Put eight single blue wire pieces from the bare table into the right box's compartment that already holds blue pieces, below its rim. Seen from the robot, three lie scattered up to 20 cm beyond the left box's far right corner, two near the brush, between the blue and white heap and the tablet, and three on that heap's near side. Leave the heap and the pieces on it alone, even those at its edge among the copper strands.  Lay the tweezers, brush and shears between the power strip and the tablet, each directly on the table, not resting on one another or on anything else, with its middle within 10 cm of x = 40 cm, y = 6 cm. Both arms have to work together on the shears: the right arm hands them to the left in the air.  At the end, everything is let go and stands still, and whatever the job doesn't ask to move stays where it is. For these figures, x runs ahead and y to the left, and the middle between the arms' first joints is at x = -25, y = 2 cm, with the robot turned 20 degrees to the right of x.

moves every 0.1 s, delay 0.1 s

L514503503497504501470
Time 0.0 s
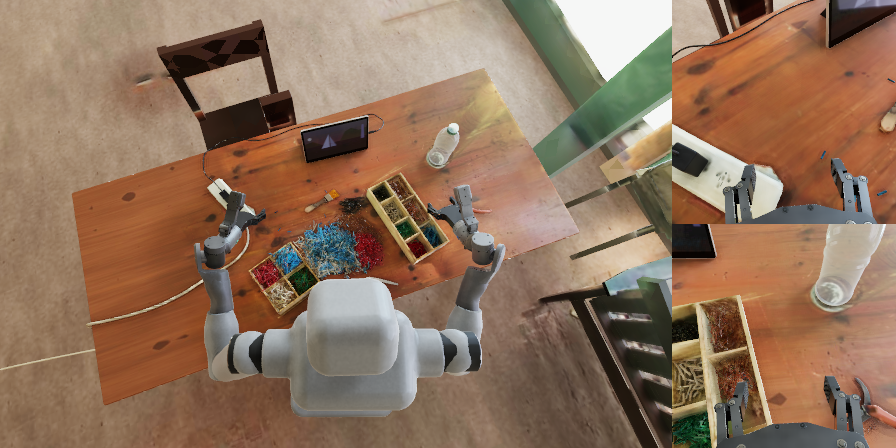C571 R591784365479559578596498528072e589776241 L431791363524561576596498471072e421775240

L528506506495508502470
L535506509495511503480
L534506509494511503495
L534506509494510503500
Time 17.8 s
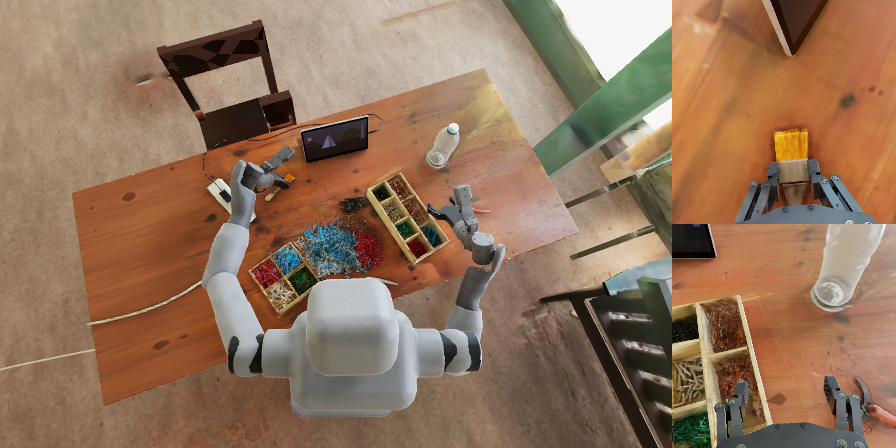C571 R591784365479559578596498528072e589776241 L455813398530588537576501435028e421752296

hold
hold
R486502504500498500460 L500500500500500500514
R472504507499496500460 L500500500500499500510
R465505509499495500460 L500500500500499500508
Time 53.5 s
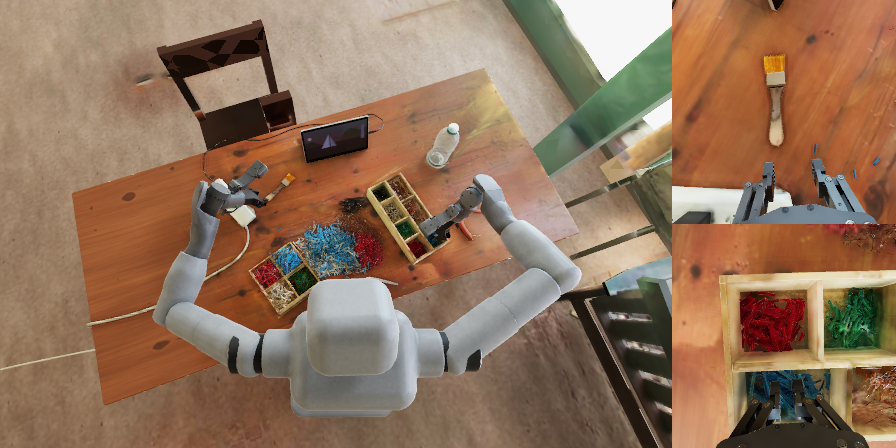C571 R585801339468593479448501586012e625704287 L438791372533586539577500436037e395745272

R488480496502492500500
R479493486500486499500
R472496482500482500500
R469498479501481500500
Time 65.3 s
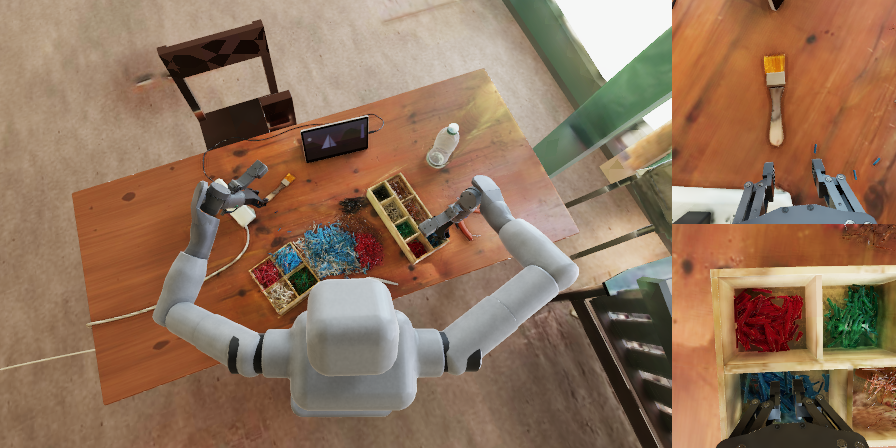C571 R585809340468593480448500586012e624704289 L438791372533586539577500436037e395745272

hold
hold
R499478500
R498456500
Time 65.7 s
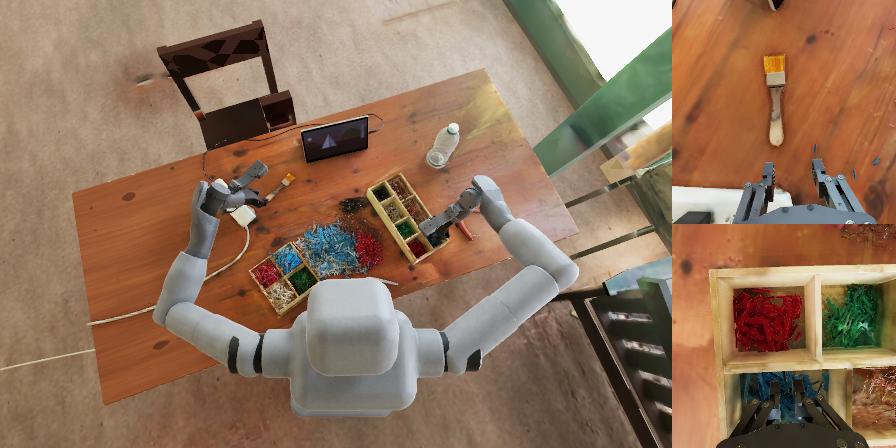C571 R585806339468593479449502586012e624703288 L438791372533586539577500436037e395745272

R493462500502497500500
R488480496502494500500
R480493487500490500500
R474497483500487500500
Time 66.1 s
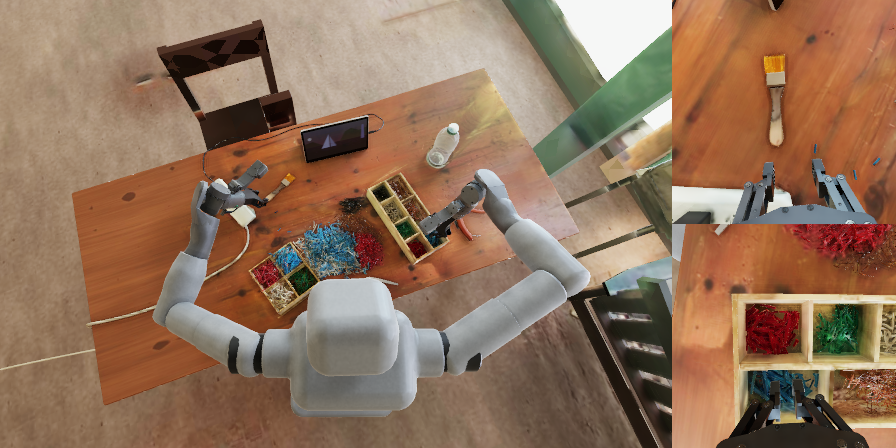C571 R581796337470593479442500582012e626699286 L438791372533586539577500436037e395745272

R470499481501485500500
R470499481501485499500
R470499481500486499500
R469499481501486500500
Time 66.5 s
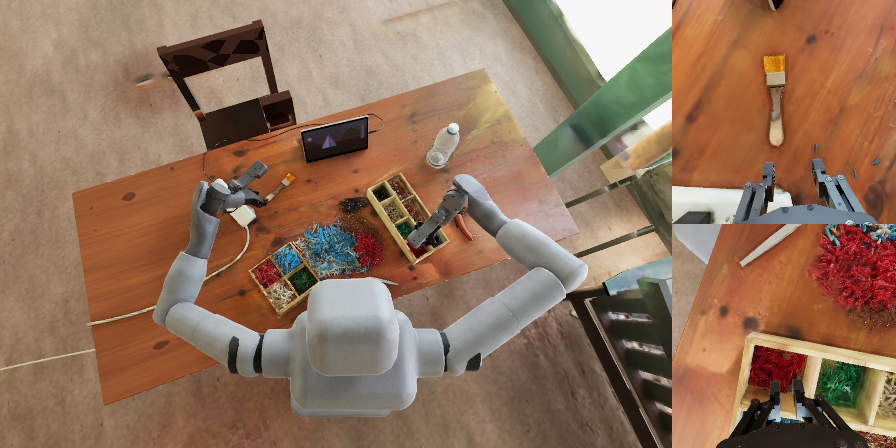C571 R569796329476593473427501568012e624698288 L438791372533586539577500436037e395745272

R470500481501485500500
R470501481500485500500
R470504482501486500500
R471506481501486499500
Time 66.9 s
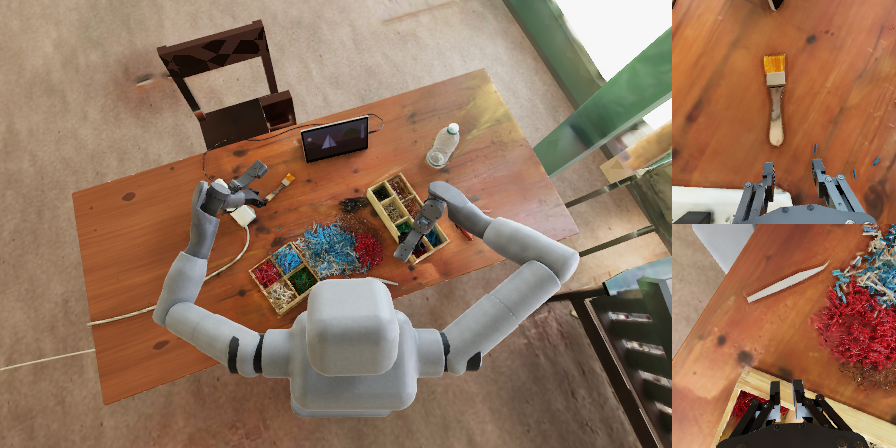C571 R557797321482594471414499552012e620697293 L438791372533586539577500436037e395745272

R471506479500486499500
R471507480500486500500
R471507480500486500500
R471507480500485500500
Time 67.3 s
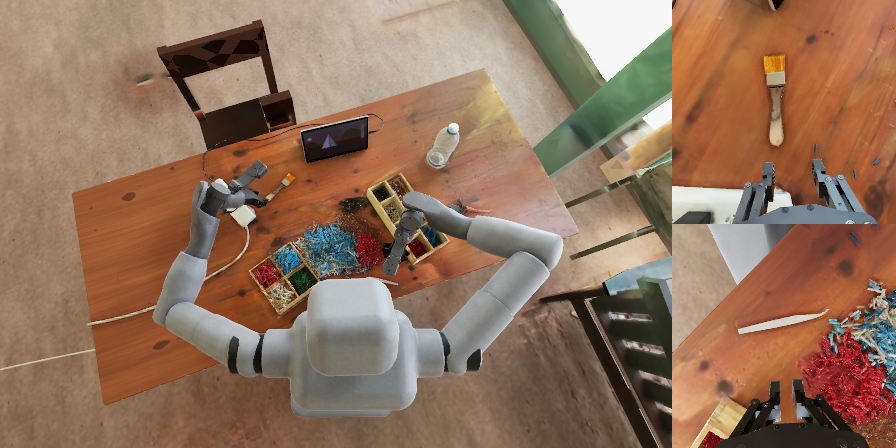C571 R546800313489594468406500534012e613697300 L438791372533586539577500436037e395745272

R471507480501485500500
R471507480501486500500e472498521
R471506480500486500500e470498521
R473506481500486499500
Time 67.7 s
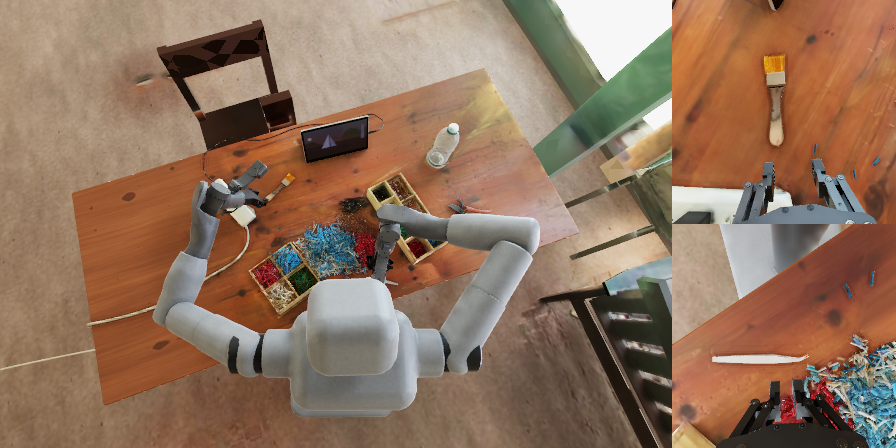C571 R535802306494594468401499516012e604698307 L438791372533586539577500436037e395745272

R472507481501486500500
R471507480501485500500
R473506482500487500500
R478505485500489500500
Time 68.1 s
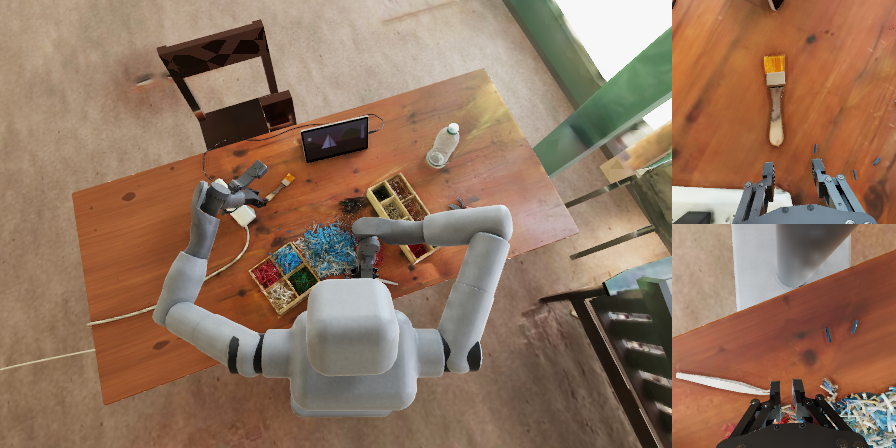C571 R524805298501595468400500496012e591699313 L438791372533586539577500436037e395745272

R483505489501491500500
R490503494501495500500
R492502495500496500500
R492502495500496499500e484496504
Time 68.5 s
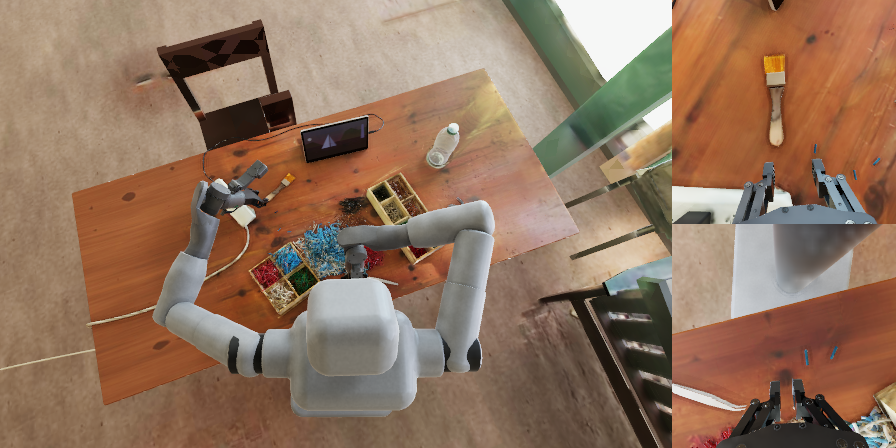C571 R518806293504595469401500485012e582701316 L438791372533586539577500436037e395745272

R492502494500496499500e483495504
R494502497501496500500
R495502498501497500500
R495501497500497500500
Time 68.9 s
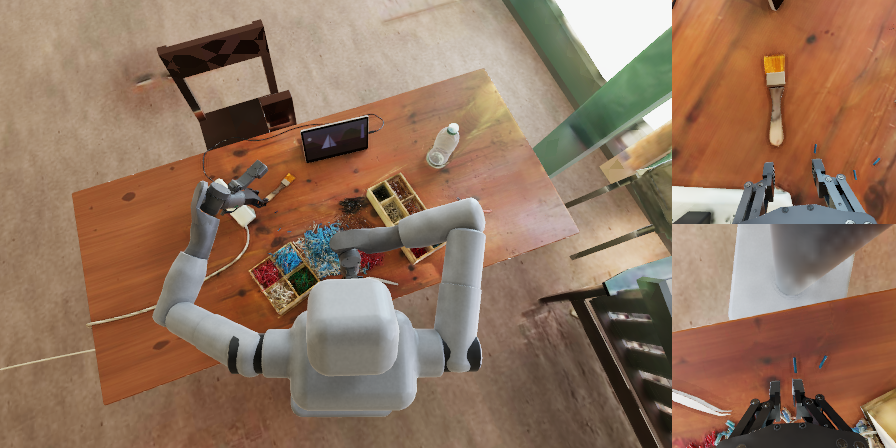C571 R515807291506595470402500480012e577700317 L438791372533586539577500436037e395745272

R495501497
R495501497500497500500
R497501498
hold
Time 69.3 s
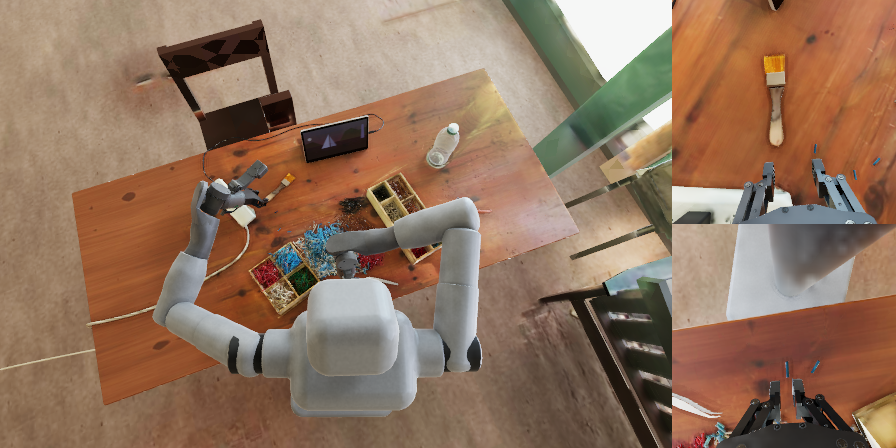C571 R513807290507595470403500477012e575701318 L438791372533586539577500436037e395745272

hold
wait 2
R500507497
R500512494
R501513493
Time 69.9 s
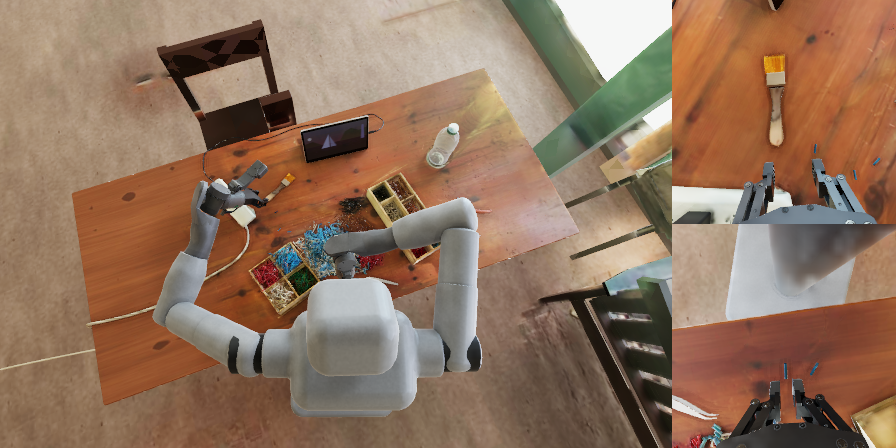C571 R513809289507595470403500476012e574702318 L438791372533586539577500436037e395745272

R501508496
R501507498
R500507499
R501508499
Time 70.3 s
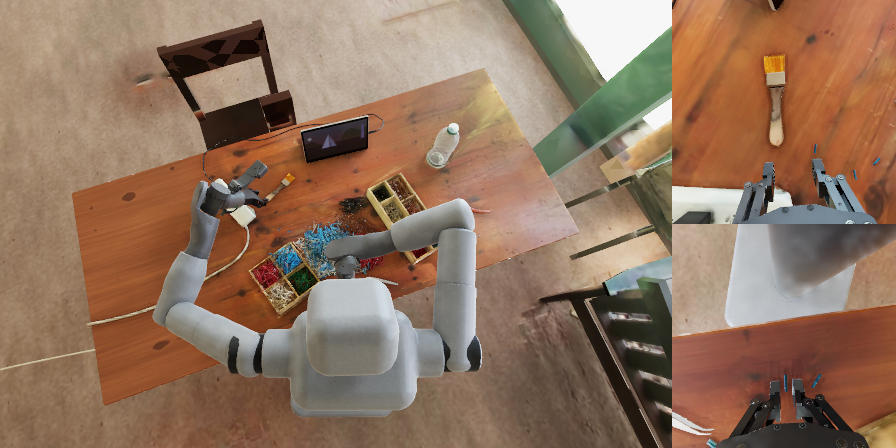C571 R513813288507595470403500476012e573705318 L438791372533586539577500436037e395745272

R501507499e503510500
R501507499e503511500
R499507498
R500505499
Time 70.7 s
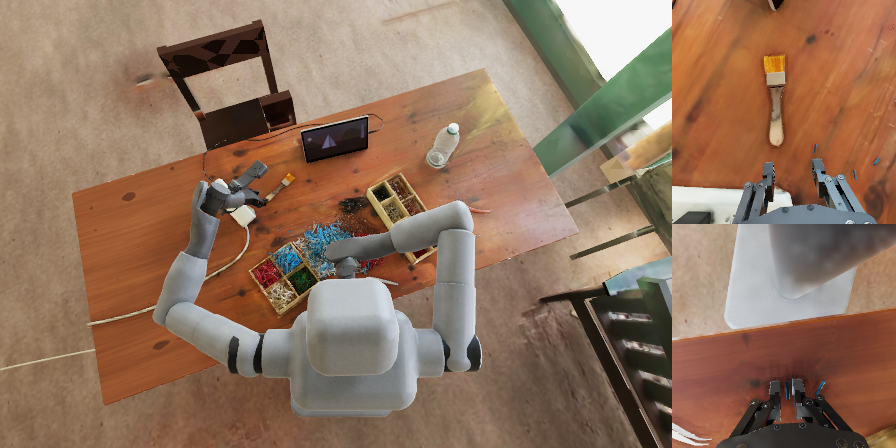C571 R513816287507595470403500476012e573707318 L438791372533586539577500436037e395745272

R500502499
R500502500
R500502500
R501502500
R501502500
R501502500
R501502500
R501502500
R501502500
R501502500
R501502500
R501502500
R501502500
R501502500501501500495
